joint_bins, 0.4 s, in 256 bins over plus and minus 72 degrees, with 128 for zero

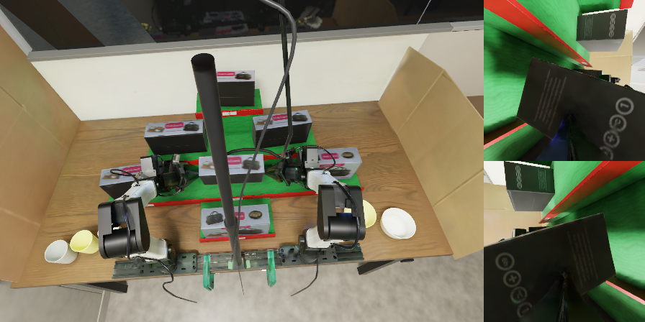R joints -4 81 35 -6 -62 35, 296 -127 139, 35 85 -38, -8 -38 -92, 0. L joints 6 81 36 -8 62 -36, 301 136 143, 38 -84 -39, 10 -38 92, 0. Camera -188 -26 972, 54 -1 -84, -6 -100 -3

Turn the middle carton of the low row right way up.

125 130 122 140 115 123 0 131 127 120 142 138 132 0
